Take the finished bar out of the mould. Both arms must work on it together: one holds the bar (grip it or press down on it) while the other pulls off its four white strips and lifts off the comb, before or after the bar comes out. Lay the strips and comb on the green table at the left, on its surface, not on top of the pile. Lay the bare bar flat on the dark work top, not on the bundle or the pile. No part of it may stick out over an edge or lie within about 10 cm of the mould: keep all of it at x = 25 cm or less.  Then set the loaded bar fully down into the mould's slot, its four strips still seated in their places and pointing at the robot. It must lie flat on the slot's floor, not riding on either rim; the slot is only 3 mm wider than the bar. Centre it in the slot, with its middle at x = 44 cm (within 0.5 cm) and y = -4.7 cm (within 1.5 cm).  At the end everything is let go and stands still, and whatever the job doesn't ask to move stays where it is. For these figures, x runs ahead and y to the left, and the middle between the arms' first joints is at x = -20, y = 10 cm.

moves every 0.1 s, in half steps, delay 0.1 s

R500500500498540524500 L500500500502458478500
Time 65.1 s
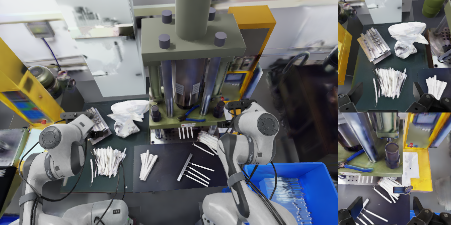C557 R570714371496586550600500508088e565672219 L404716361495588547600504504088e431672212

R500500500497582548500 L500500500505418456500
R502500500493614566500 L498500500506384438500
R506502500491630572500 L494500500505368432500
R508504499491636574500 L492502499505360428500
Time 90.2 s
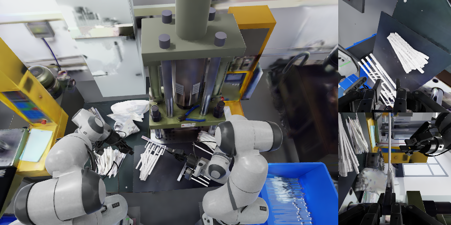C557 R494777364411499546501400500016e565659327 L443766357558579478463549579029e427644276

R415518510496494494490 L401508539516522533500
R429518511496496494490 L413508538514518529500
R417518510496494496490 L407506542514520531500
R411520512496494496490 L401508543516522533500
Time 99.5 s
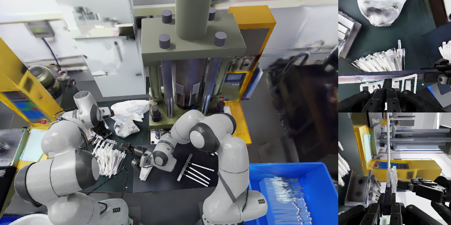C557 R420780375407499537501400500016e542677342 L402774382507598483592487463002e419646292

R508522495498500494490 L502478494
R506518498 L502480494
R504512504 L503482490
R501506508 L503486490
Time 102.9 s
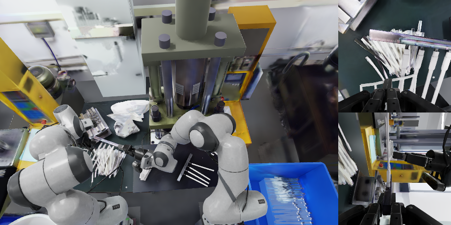C557 R421784373407503537497400501016e542678344 L380784367512598481596484478002e414647292

R500486506 L427560459504490494498
R498484506 L440552466504492496498
R498484506 L439558462502492496498
R498484504 L437560461502490496498
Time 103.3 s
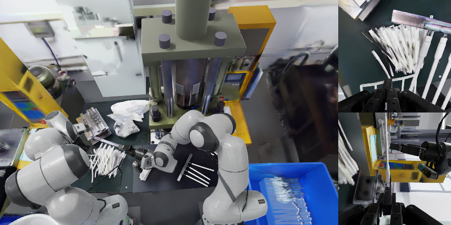C557 R421785374407504537496400501017e542678344 L371788362514598483597483483002e411648294

R498484502 L431566457500488494498
R496488500 L448554466500492494498
R501510490498496496484 L448552468502492494498
R505524486497498492484 L446546472504492494498
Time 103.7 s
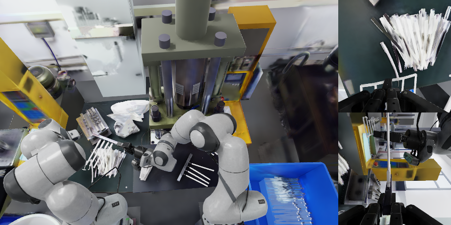C557 R420779376408498538502400500016e542677343 L363796355516597482598482488002e407650298

R507532486497498492484 L436548469504490494498
R507530486499498492490 L448536476504492494498
R505522492 L452544473502492494498
R502514498 L456554471502492496498
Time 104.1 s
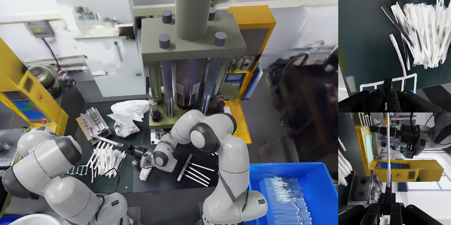C557 R420781374407501537499400501016e542677343 L356803349518597483598481493002e402652302

R500508502 L456566467502492496498
R498506502 L466554476502494496498
R496504502 L470560472502496496498
R494502500 L476566470504496496498
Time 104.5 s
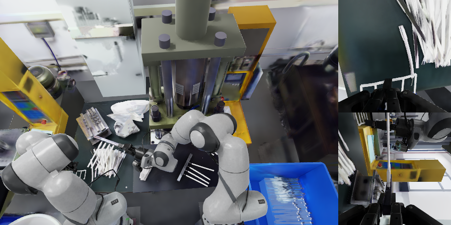C557 R421782374407502537498400502016e542677343 L352811344520597484598479497002e397656306

R494500502 L476576464504494496498
R496500502 L482560471504496498498
R498500504 L486552475
R498500506 L489544481504498498498
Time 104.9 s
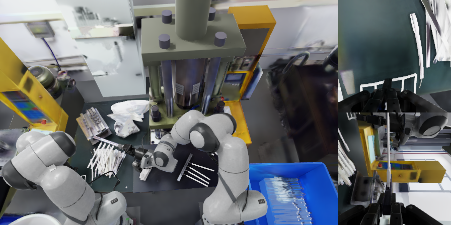C557 R421782373407503537498400501016e542677343 L349820338521596484598478500002e392660310

R498500506 L492528493
R498500504 L494516498
L494506504504500498520
L493500508506500498520
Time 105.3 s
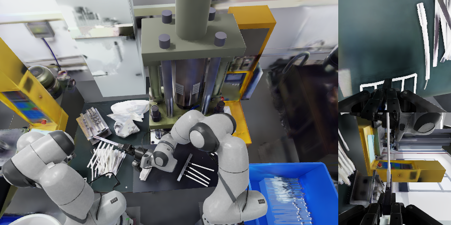C557 R420782374407502537498400501016e542677343 L349825336522596484598478501003e390663312

L493468508506504500518
L496438506506506502508
L505396508506512506500
L519360509505516510500
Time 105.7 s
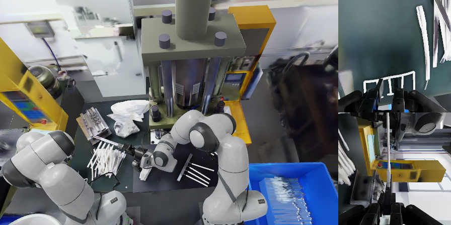C557 R420783374407502537498400501016e542678343 L348823337521597485598479499022e391661311

L548344523503518512500
L576344537503518512500
L595354549503518512500
L603366553503518512500
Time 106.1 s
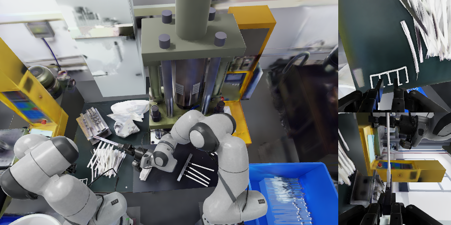C557 R420783374407502537498400501016e542678343 L351805344513598485598486489022e401652300

L605378553503520512500
L602384555503520514500
L599410547501516512500
L594432539501514510500
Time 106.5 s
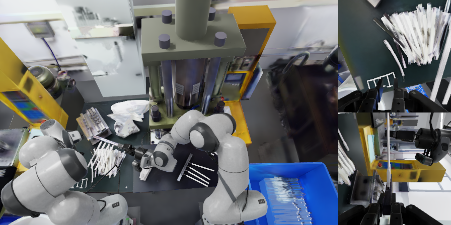C557 R420783374407502537498400501016e542678343 L364788355504599486597493478022e412646288

L584456526499510508500
L563472512498508506500
L554482506498506506495
L546488503498504504495
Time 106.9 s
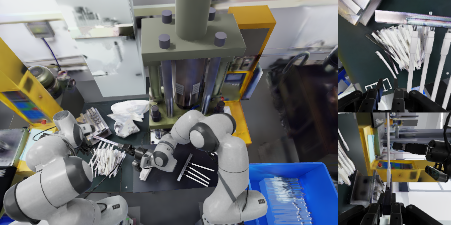C557 R420783374407502537498400501016e542678343 L376782362499599487596497471021e417645283

L542490501
L538490499498502504500
L534490498
L530490496
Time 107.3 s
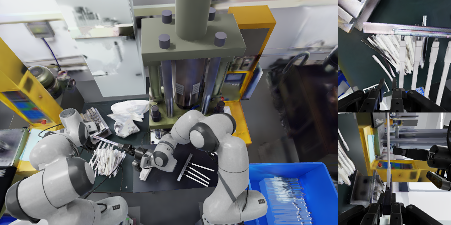C557 R420783374407502537498400501016e542678343 L381782365498599487595498469017e418645284

L526490496500502504500
L524490494
L524490496
L523490494
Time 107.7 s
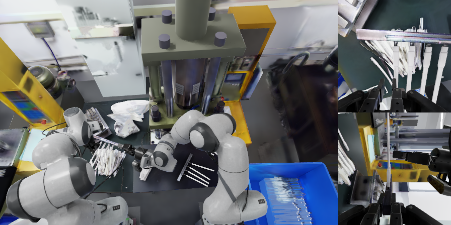C557 R420783374407502537498400501016e542678343 L384782366497599487595499468017e418645284

L517490493
L511490491
L507490488
L507490488
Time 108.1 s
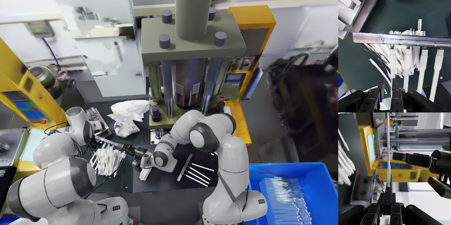C557 R420783374407502537498400501016e542678343 L386782367497599487595499468017e419645284

L507490488
L507490488
L505492490
L503494492
L498498494
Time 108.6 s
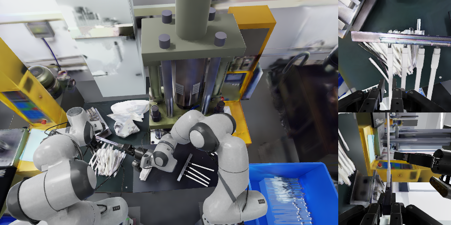C557 R420783374407502537498400501016e542678343 L387780366496599487595500468017e419645282

hold
L496502500
hold
hold
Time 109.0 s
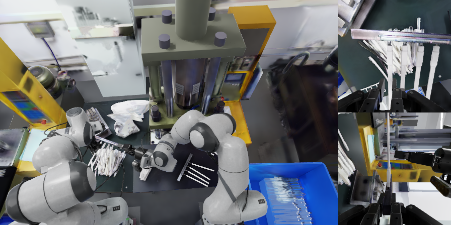C557 R420783374407502537498400501016e542678343 L387780365496599487595500469017e420644281

L500502504
L500502504
hold
hold
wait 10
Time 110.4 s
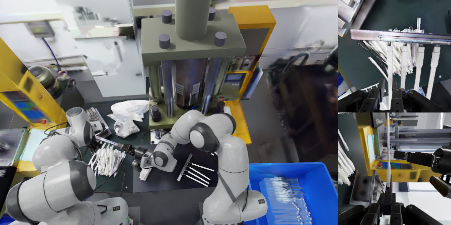C557 R420782374407502537498400501016e542678343 L387780365496599487595500468017e419644281

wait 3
L500518500
L498536502
L498540502
L498540504
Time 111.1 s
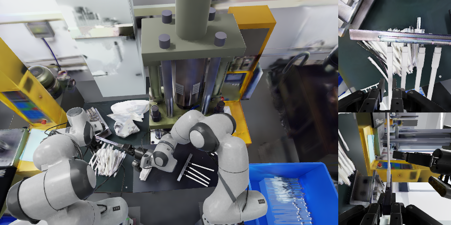C557 R420782374407502537498400501016e542678343 L387782365496599486595499468017e419645283

L498528504
L498516506
L498508504504502502482
L500502504504502502482
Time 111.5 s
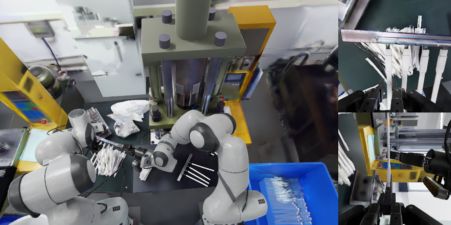C557 R420782374407502537498400501016e542677343 L387786365496599485595499468015e418645286

L498502500504500502486
L496502496504500502491
L491502481504500502491
L484502467504500502491
L476502442
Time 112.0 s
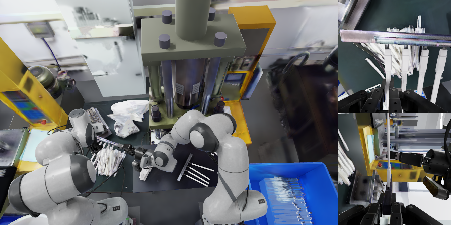C557 R420782374407502537498400501016e542677343 L387786365496599485595499468008e418645286

L467500422
R501500508 L440510434506494502492
R505500516 L417520452506488504491
R507500519 L412526474508486505491
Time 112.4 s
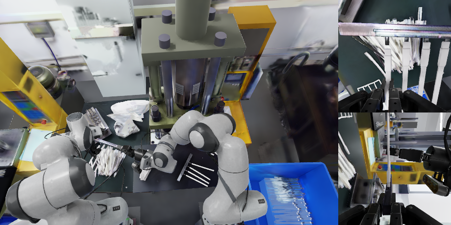C557 R420782372407502536498400501016e541677343 L384787359496599484595498468008e418645283

R507502517 L406532493506484504491
R501502508 L411538506506484504491
R496504500 L409542516504484504491
R494504496 L427536519504488504491
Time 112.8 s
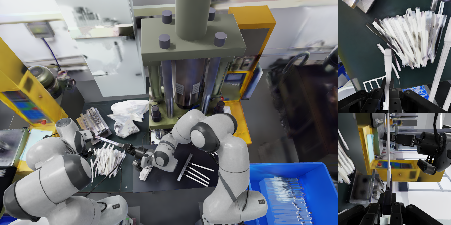C557 R421782374407502538498400500016e543677343 L371790356496599486597501477008e415646286

R492504495 L423538519502486504491
R494504496 L418538520502486504491
R494504498 L408540522504482504491
R496504500 L425534519504486504491
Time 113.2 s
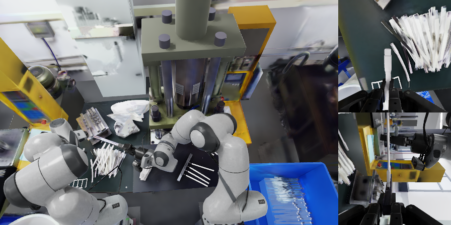C557 R421782374407502537498400500016e542677343 L360795357495599485599502483008e410648294

R498502504 L425538519504484504492
R500502506 L424542521504482504491
R500502506 L418546524504480502492
R500502504 L432540521504482502492
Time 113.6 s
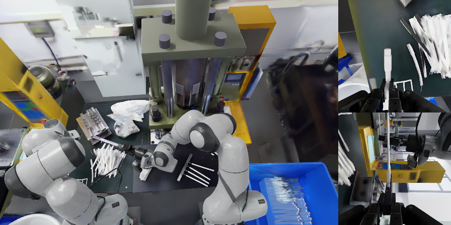C557 R421782374407502537498400500016e542677343 L349799359494599484599504490008e405652302

L440554524504484502492
L446568526506484502492
L446582528506484502492
L458568521506486502492
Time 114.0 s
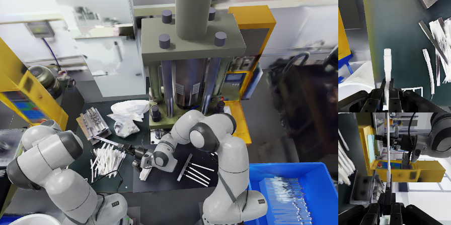C557 R421782374407502537498400500016e542677343 L340806361494599484600505497008e400657309

L466578522504488502492
L474584524504488502491
L480594527506488502491
L484578525506488500491
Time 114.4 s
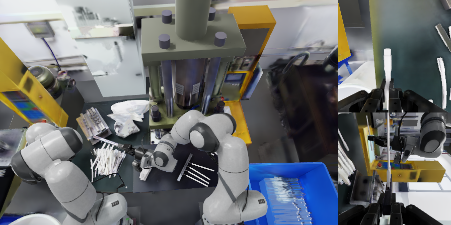C557 R421782374407502537498400500016e542677343 L335816363494598483600506500008e395664318

L488570523506490500491
L490560523506490500491
L493540520508490501491
L497524518508492501491
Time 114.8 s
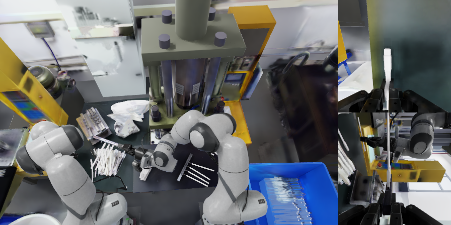C557 R421782374407502537498400500016e542677343 L334827364493598482600507502008e392671324

L499510514508492501514
L501502512508492499509
L503470510508496499509
L505442508506500496500
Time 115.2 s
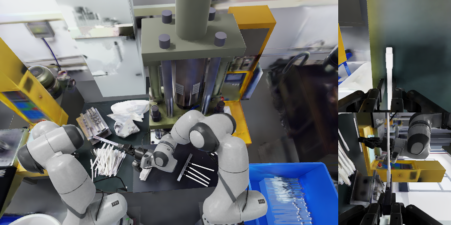C557 R421783374407502537498400501016e542677343 L333829365493598483600508503017e391672325

L516398503506506496500
L528362496504512494500
L561346488502518494500
L592346478500522494500
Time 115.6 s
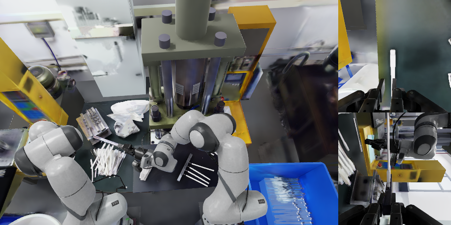C557 R420783374407502537498400501016e542678343 L332818368493599485600507501017e393667321

L588390474500518494500
L608406471500518494500
L620418470500520494500
L634414469498522496500
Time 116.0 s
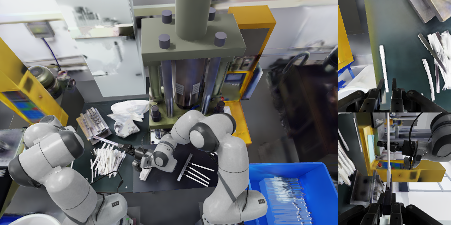C557 R420783374407502537498400501016e542678343 L342802368494599486600505493017e401656309

L644404470498524496500
L646398470500524496500
L647396468500522496500
L635416465502518498500
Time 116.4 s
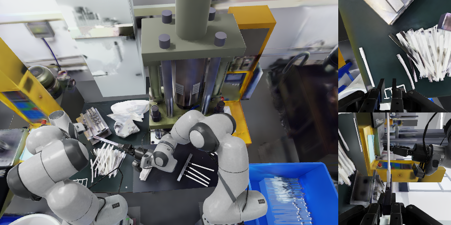C557 R420783374407502537498400501016e542678343 L361791368495599486598502481017e410649298

L623436464502516498500
L607456465502514500500
L582474468500510500500
L570484471500506500500
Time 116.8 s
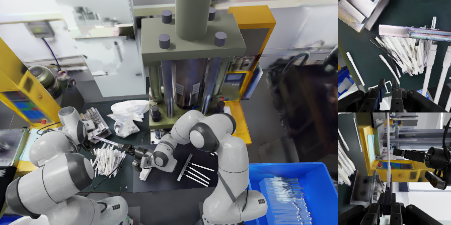C557 R420783374407502537498400501016e542678343 L377781367495599487596501472017e417645286

L560490474500504498500
L556494478500504498500
L552494480
L547494481
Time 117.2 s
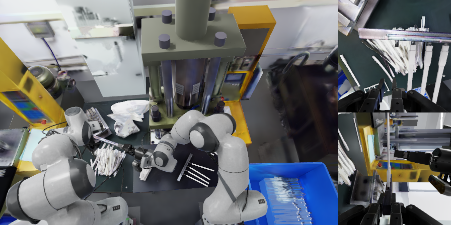C557 R420783374407502537498400501016e542678343 L384781365495599486595501468017e419645282

L541494481500500498500
L539494481
L537492481502500498500
L537492481502502498500
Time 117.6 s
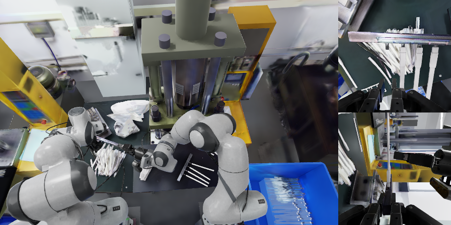C557 R420783374407502537498400501016e542678343 L388781365495599486594500466017e420644282

L535492482
L529494482
L523494484
L519494483
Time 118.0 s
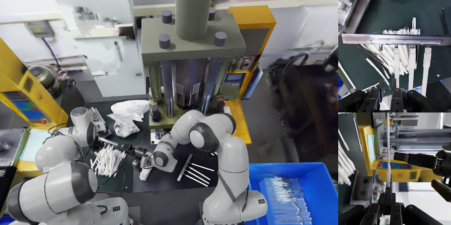C557 R421783374407502538498400501016e542678343 L390780365494599486594500465017e420644280

L517494483
L517494485
L517494485
L515494487
L511496489
